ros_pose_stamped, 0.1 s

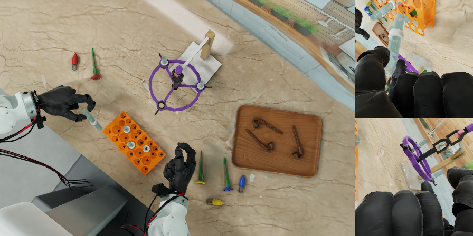R 382 -111 162, 66 67 34, -44 -3 90, 31, tips -31 -114 188, -12 -157 201, -24 -119 109, -11 -114 98, 0 -120 88. L 297 166 176, -4 -90 -43, 94 11 -32, 13, tips -34 141 198, -28 155 190, -32 128 106, -16 126 95, -5 130 83. Camera 352 -123 1292, 9 6 -99, 61 -79 0
right_pose: {position: {x: 0.3818, y: -0.1108, z: 0.1615}, orientation: {x: 0.136, y: 0.557, z: 0.703, w: 0.420}}
right_gripper: {position: 0.0306}
right_thumb: {thumb_x: -0.0307, thumb_y: -0.1141, thumb_z: 0.1877}
right_index: {index_x: -0.0118, index_y: -0.1573, index_z: 0.2006}
right_middle: {middle_x: -0.0241, middle_y: -0.1191, middle_z: 0.1085}
right_ring: {ring_x: -0.0112, ring_y: -0.1136, ring_z: 0.0984}
right_little: {little_x: 0.0000, little_y: -0.1203, little_z: 0.0883}
left_pose: {position: {x: 0.2967, y: 0.1661, z: 0.1756}, orientation: {x: 0.494, y: 0.687, z: -0.446, w: 0.293}}
left_gripper: {position: 0.0133}
left_thumb: {thumb_x: -0.0338, thumb_y: 0.1408, thumb_z: 0.1981}
left_index: {index_x: -0.0280, index_y: 0.1547, index_z: 0.1904}
left_middle: {middle_x: -0.0321, middle_y: 0.1281, middle_z: 0.1056}
left_ring: {ring_x: -0.0158, ring_y: 0.1261, ring_z: 0.0950}
left_little: {little_x: -0.0052, little_y: 0.1303, little_z: 0.0831}

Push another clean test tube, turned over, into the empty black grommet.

right_pose: {position: {x: 0.3809, y: -0.1097, z: 0.1607}, orientation: {x: 0.137, y: 0.557, z: 0.704, w: 0.419}}
right_gripper: {position: 0.0324}
right_thumb: {thumb_x: -0.0303, thumb_y: -0.1143, thumb_z: 0.1877}
right_index: {index_x: -0.0115, index_y: -0.1567, index_z: 0.2003}
left_pose: {position: {x: 0.3058, y: 0.1556, z: 0.2041}, orientation: {x: 0.451, y: 0.686, z: -0.501, w: 0.273}}
left_gripper: {position: 0.0000}
left_thumb: {thumb_x: -0.0339, thumb_y: 0.1408, thumb_z: 0.1981}
left_index: {index_x: -0.0280, index_y: 0.1548, index_z: 0.1904}
